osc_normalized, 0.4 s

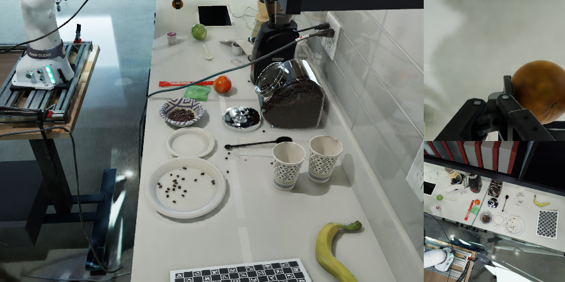R 477 473 97, 0 0 -100, -2 100 0, 47. Camera 505 -1374 808, 6 76 -64, 100 -7 0

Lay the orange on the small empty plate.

[0.004, -0.021, 0.005, 0.000, 0.000, 0.000, 0.84]
